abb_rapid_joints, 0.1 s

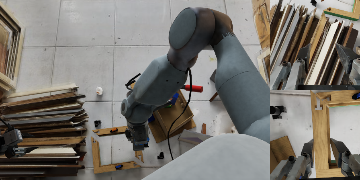R joints 16 77 -117 87 7 -2 -27, 282 -87 68, -16 8 -98, 39 92 2, 30. L joints 9 -35 51 -66 -22 -10 63, 452 258 196, -6 -56 -82, -99 10 0, 45. Camera 105 27 1190, 32 -18 -93, -50 -87 0
T_ROB_R: MoveAbsJ [16.4,76.7,-117.3,87.3,7.3,-2.1,-27.2], vmax, fine, tool0;
T_ROB_R: g_MoveTo 29.8;
T_ROB_L: MoveAbsJ [8.9,-35.4,51.2,-66.0,-21.9,-10.4,62.9], vmax, fine, tool0;
T_ROB_L: g_MoveTo 45.0;

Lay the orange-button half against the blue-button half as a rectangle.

T_ROB_R: MoveAbsJ [14.9,77.1,-116.5,84.8,7.3,-0.5,-28.1], vmax, fine, tool0;
T_ROB_R: g_MoveTo 0.0;
T_ROB_L: g_MoveTo 44.8;
